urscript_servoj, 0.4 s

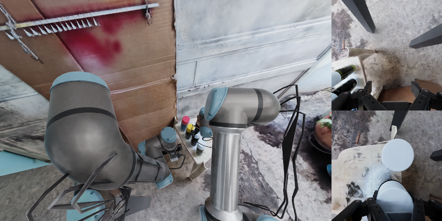R joints 90 -34 108 -159 -87 -32, 532 -155 209, -9 6 -99, -53 84 10, 65. L joints 31 -63 139 -166 -90 -79, 313 42 354, 0 0 -100, -34 94 0, 88. Camera 72 -10 1213, 56 12 -82, 11 -99 -7
servoj([1.5707, -0.5866, 1.8858, -2.7770, -1.5126, -0.5579]) # right
rq_move(66) # right
servoj([0.5410, -1.0912, 2.4245, -2.9048, -1.5735, -1.3730]) # left
rq_move(0) # left

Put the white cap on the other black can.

servoj([1.5708, -0.5575, 1.8748, -2.7935, -1.5124, -0.5580]) # right
rq_move(181) # right
